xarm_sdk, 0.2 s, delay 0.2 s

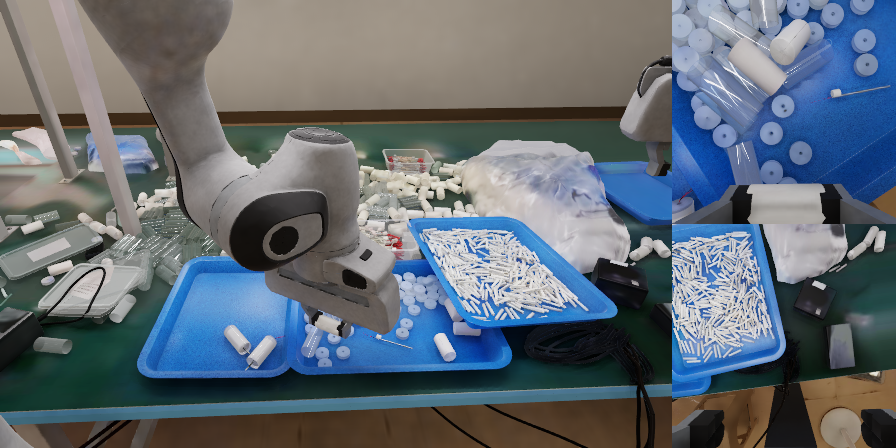R 324 -391 302, -3 0 -100, 0 -100 0, 78. L 254 58 70, -1 -3 -100, -43 -90 3, 33. Camera -168 14 498, 85 7 -52, 8 -100 0
right.set_servo_cartesian([323.7, -391.4, 302.0, 179.8, 1.7, 0.3])
right.set_gripper_position(850)
left.set_servo_cartesian([254.5, 58.5, 70.1, 178.2, -0.5, -25.3])
left.set_gripper_position(363)

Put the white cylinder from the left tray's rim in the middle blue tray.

left.set_servo_cartesian([260.8, -13.3, 46.9, 179.2, 0.2, -12.2])
left.set_gripper_position(349)
